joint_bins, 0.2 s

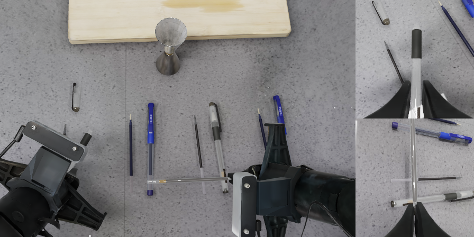R joints 16 77 -49 35 44 -100, 272 -120 65, 30 49 -82, 94 1 34, 1. L joints -38 78 -50 14 38 -17, 282 124 61, 49 -16 -86, -47 -88 -10, 10. Camera 154 5 718, 30 -6 -95, -2 -100 6

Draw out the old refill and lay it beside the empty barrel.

128 127 128 128 128 128 0 121 136 120 141 141 78 0
